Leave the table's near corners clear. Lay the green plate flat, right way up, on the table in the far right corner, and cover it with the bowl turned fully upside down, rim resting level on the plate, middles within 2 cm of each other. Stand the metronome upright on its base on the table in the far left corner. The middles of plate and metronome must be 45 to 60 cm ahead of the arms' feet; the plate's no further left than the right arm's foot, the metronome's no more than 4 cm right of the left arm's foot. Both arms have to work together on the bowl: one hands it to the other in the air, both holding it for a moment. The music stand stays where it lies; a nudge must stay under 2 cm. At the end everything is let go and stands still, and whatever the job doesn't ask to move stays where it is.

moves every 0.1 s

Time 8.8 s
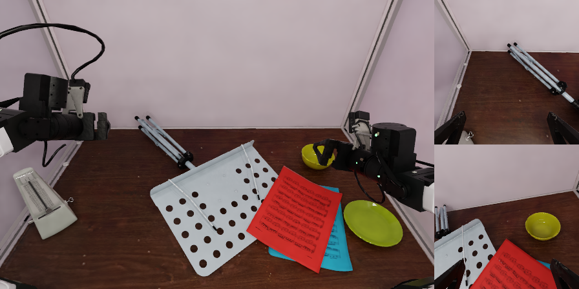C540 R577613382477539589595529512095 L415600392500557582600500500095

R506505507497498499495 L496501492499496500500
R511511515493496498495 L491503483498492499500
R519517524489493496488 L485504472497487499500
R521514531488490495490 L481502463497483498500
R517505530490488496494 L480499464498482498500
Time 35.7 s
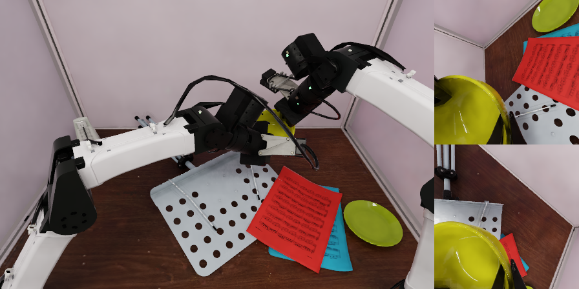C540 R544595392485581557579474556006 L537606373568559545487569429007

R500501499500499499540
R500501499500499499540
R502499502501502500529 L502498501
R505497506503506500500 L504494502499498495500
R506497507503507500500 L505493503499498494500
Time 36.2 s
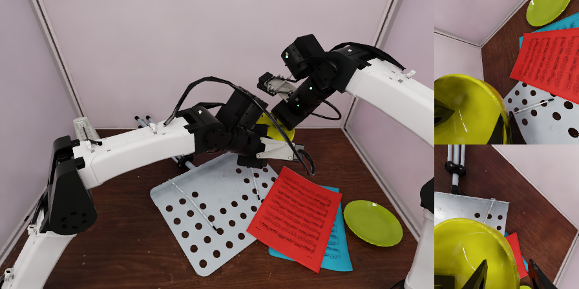C540 R543596390482582554575476562046 L536608372565562544481569430006

R506497507503506500500 L505493503499498494500
R505497507503506500500 L504493502499498495500
R503497506502504500505 L503495502499498496500
R502497505502503501505 L502497501499499497500
R500497504 L501498501
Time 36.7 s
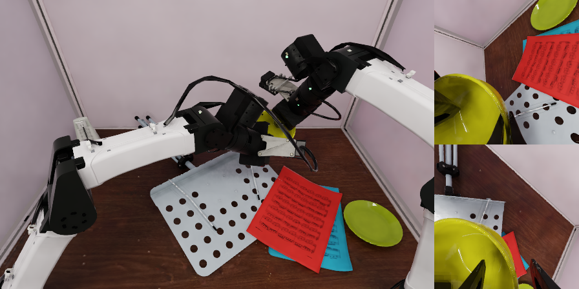C540 R544596391485582556577474558050 L537606373567559545485570430006

R500498503
R500499502
L499502500
R502490493 L499502500
R504480485 L499502500
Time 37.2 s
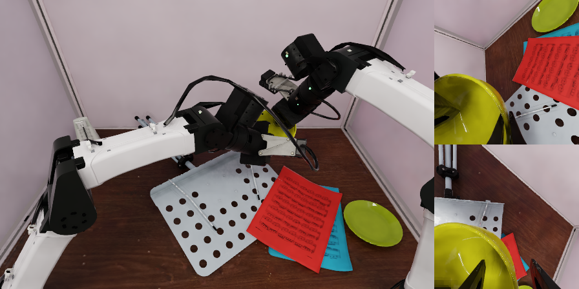C540 R544595391485581557578474557050 L538606373568558545486570430006

R511473475499502498500 L499502500
R519467467500504497500 L498502500
R518473469499504497500
R527489469498506493500
R533503473497509490500 L500497500
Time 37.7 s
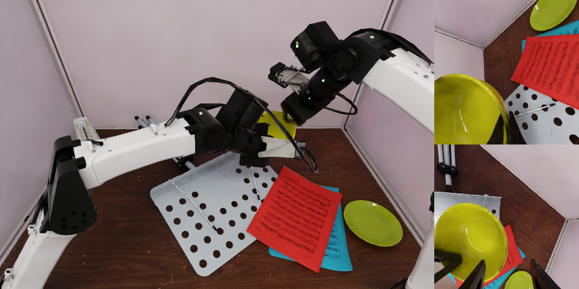C540 R549588384490581557580472553050 L537607373567559544485569429006

R539516473496511487500 L500496501
R542524472494512485500 L500496501
R542525473494513484500 L500496500
R542523475495513484500 L500496500
R542525475496513484500 L499494500498500497500
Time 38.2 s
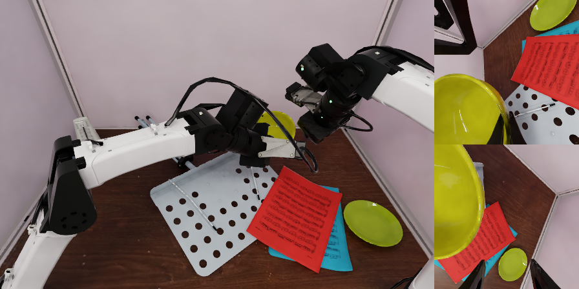C540 R563597375512585552582462544050 L537607373567559544485569429006

R541526474496513484500 L499492500497501495500
R541526474496513484500 L498490500495501493500
R538527476496514484496 L498486499493502490500
R536530476496514484500 L495482500490501488500
R534532475496513484500 L494477500489501486500
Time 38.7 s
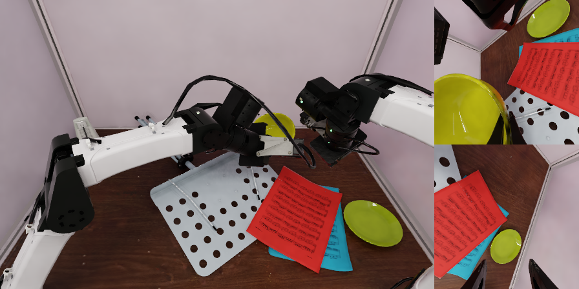C540 R575609368534584543580451533047 L537607372572558538488564425006

R526522480497510487500 L496477499492501488500
R522521481498509488494 L497478498492502487500
R521523482499510488494 L498479496491503487500
R524533477497511485500 L497481496489503486500
R520526481498509488500 L497482498491502488500
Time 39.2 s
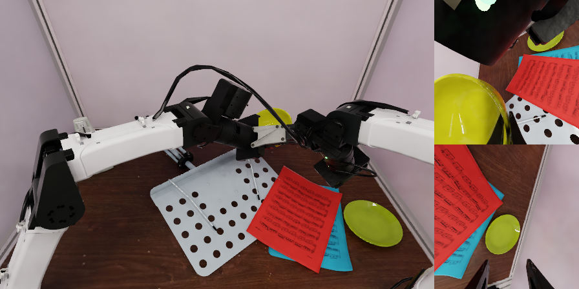C540 R582621360549580534577442526042 L536603372579553531494557418006

R516527484498509488494 L497479498491502487500
R514531485498509487494 L498478497490503486500
R515540482496510485495 L497477496489503485500
R514535484496508486500 L497479497491503487500
R514533485497508487494 L497478497490503486500
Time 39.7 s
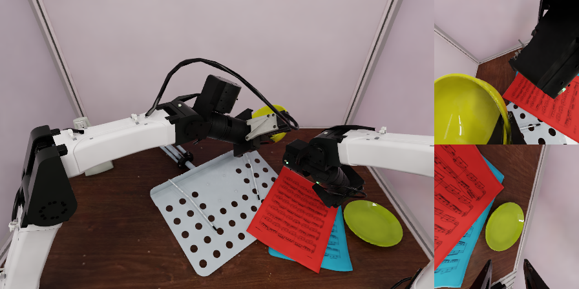C540 R586634355560575526573434520034 L535599373586545524499548412006

R514532485498508487494 L497477496490503485500
R515538482497509485500 L496476496488503484500
R515537482496508485500 L495472497486504482500
R514532483496508487500 L495468497484505479500
R511517488498505490500 L494466496483505477500
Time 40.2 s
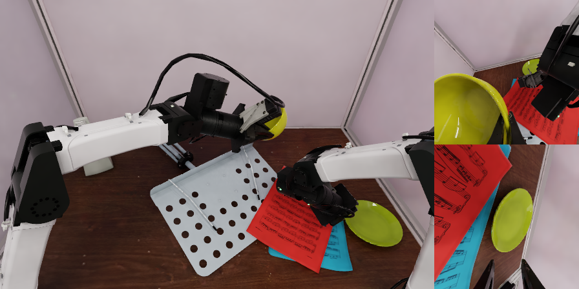C540 R589648351571569517567427514030 L534594373593533515504532406006

R508507492499503492500 L494465495482506476500
R507500493498500493500 L494463494482506475500
R507498493497499493500 L494461494482506475500
R508498493496499493500 L493461494482506475500
R509497493495499493500 L493460495483506475500
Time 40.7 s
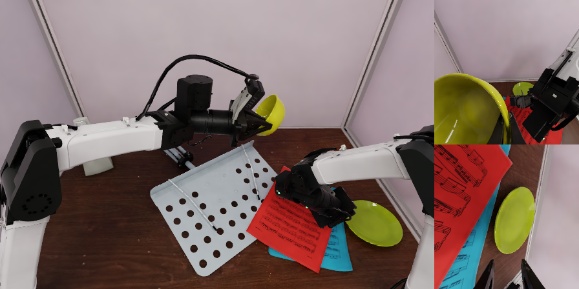C540 R589649351571568517567427510030 L532586373599511507506508401006

R508497493495499493500 L492460495483506475500
R507497493495499494500 L491460495483506475500
R505498494497499496500 L490462496482506475500
R503498496498499498500 L489464497482505476500
R502499499 L489468499481505476500
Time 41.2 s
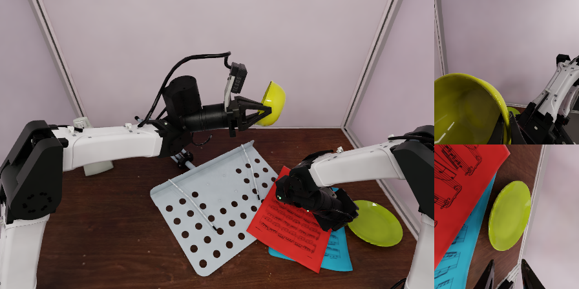C540 R591649349575564515563423514030 L530574371599484501499487401006

L490474501481505477500
L491479502480505478500
L493488506480504481500
L497498509482502486500
L499502510483501489500
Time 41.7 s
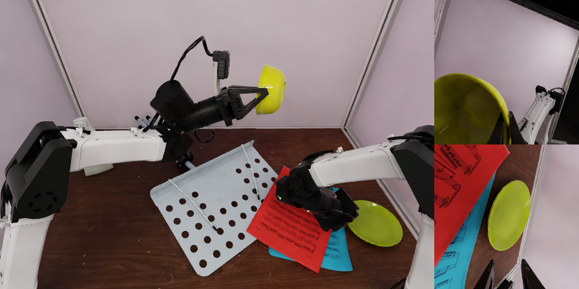C540 R591649349575564515562423514030 L526562369592460498486472405006

L499504511485500490500
L499504512485500491500
L501507511486500492500
L503508510486500493500
L503508510486500493500
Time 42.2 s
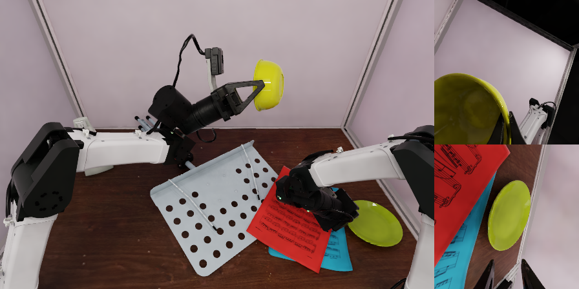C540 R591649349575564515562423515030 L524558370587450501480464409006

L504509509489499495500
L505511509491499497500
L506514509493498499500
L507516509494498500500
L508517509494498501500
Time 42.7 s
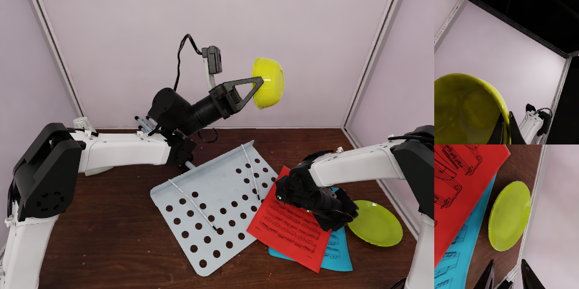C540 R591649349575564515562423515030 L524557370584446502478461411006

L508518509494498501500
L508517509494498502500
L505511506496499501500
L502505503
hold
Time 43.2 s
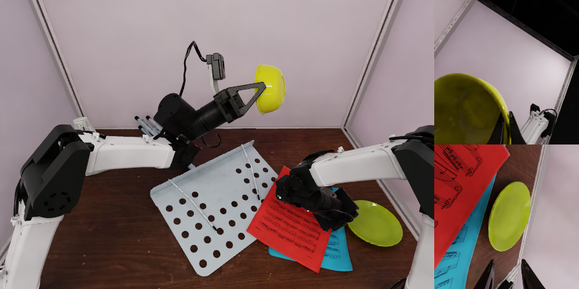C540 R591649349575564516563423515030 L525560373584447507479457412006

hold
hold
hold
R501503498500496500500
R503506496500492500500
R505509493500488500500
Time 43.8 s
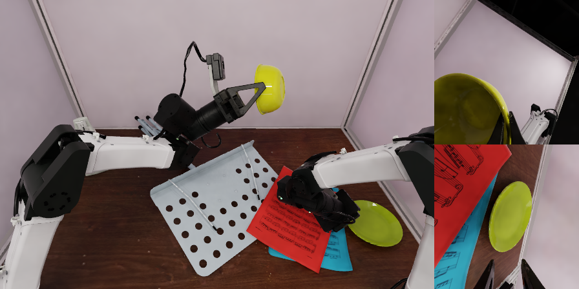C540 R591649348574565517563424515030 L525561373584447507480456412006

R506511493500485499500
R504512495500482499500
R503513497501481499500
R504517499501482499500
R504521502502483499500
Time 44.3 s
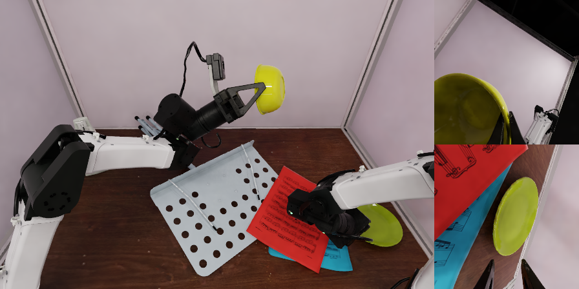C540 R595653344570566529560425528030 L525561373584447507480456412006

R507523508502487499500
R510523513502491499500
R512516518503495500500
R515510519503498500500
R510505514502498499500
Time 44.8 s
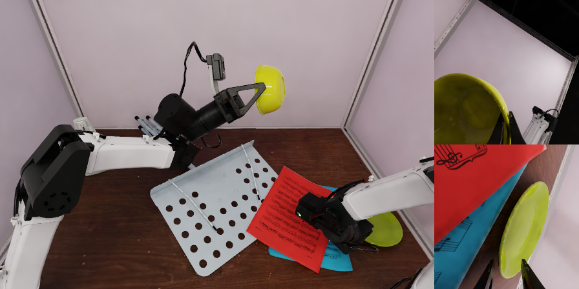C540 R599661346566566536557425533030 L526561373585447507480456412006

R505502510502498499500
R501501506502498499500
R502501503
R503501501
R504501500
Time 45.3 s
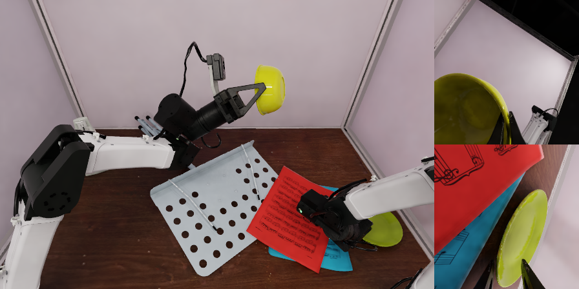C540 R599661348565566538557425534030 L526561372585447506479456412006

R504501500501500498492
R503501500500500499492
R502500501500500499484
R501500500500500499486
R501500500500500499488
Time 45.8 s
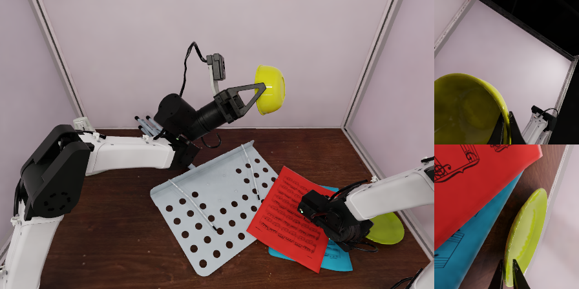C540 R600661348566565538556424533011 L526561372585447506479456412006

R500500500500500500492
R500501499499500500494
hold
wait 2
R500488501
R500476502
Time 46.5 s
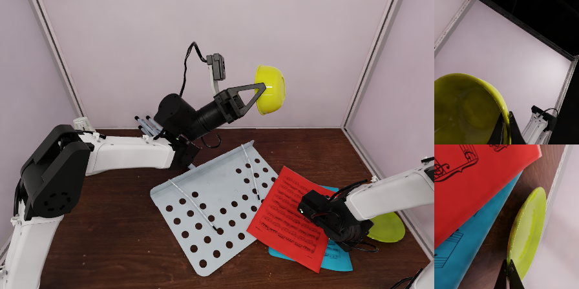C540 R601661348566565538555424534003 L526561372585447506479456412006

R499455510
R497437520
R496445533501502501498
R498462537498502499498
R500480539495502497498
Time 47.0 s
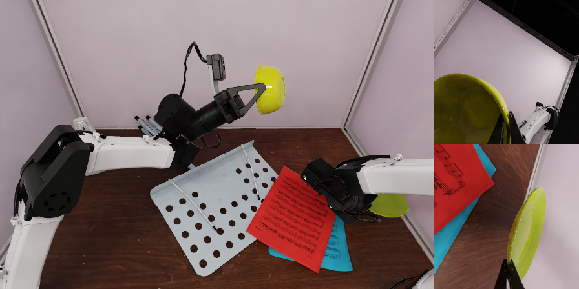C540 R600644358566565538558424529003 L526561372585447506479456412006

R500491528495501497498
R498494533497501498498
R496495537
R495496548500502500498
R496496540
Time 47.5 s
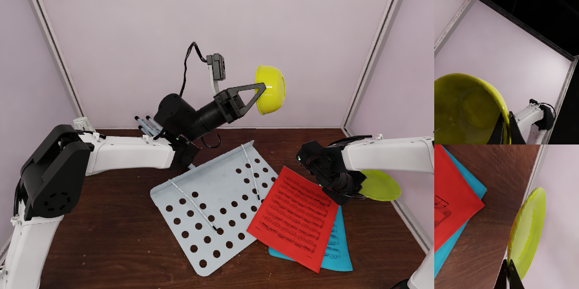C540 R600643369569565533557424531003 L526561372585447506479456412006

R495496541502502501498
R495496543502502501498
R494496551502503501498
R496497541
R497497538500502500498
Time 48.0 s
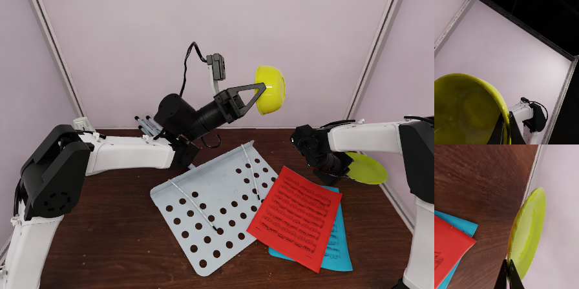C540 R599643386569565531559424528003 L526561372585447506479456412006

R497496538500502500498
R496496547500503500498
R497497537
R498498535499502500498
R498499535499502500498
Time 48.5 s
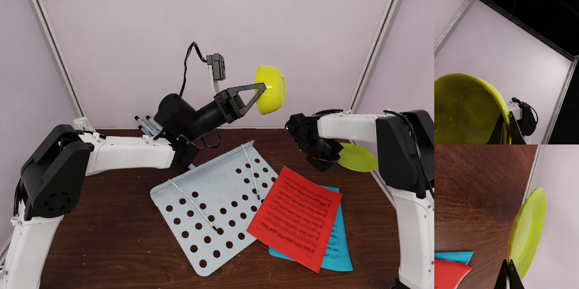C540 R598644401571565529559424526003 L526561372585447506479456412006

R497498543499503500498
R499500534
R500507523
R501512513498501500498
R499514515
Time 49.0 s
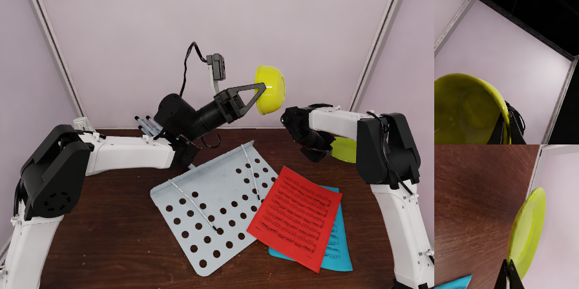C540 R598647413572565527560424525003 L526561372585447506479456412006

R499514516500501501498
R498509514
R498506510
R499505506
R498506505
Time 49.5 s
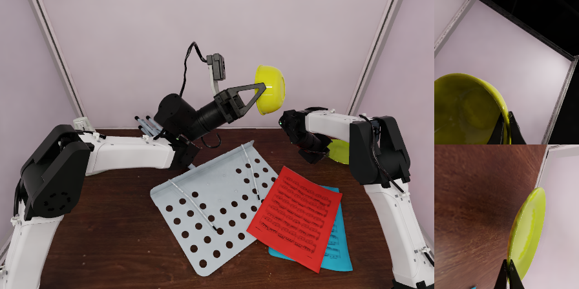C540 R598651415572565525560424525003 L526561372585447506479456412006

R498508505
R499511504
R499514504
R499513503
R499511502
R499509502
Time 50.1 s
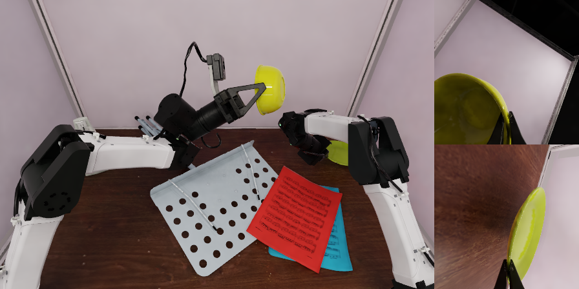C540 R598653416572565526560424525003 L526561372585447506479456412006

R499507502
R499507502
R499507502
R499507501
R500505501
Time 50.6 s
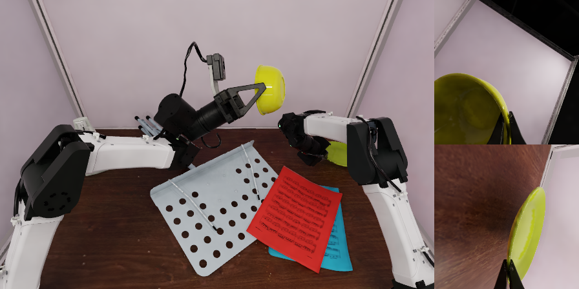C540 R598654416572565526560424525003 L526561372585447506479456412006

hold
hold
hold
hold
hold
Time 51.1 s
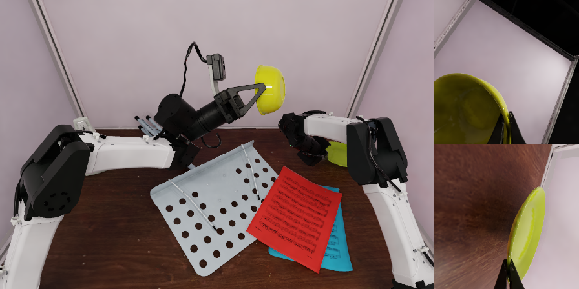C540 R598655416571565526560424524003 L526561372585447506479456412006

hold
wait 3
R499508500
R500518500
R500523500
R499525501
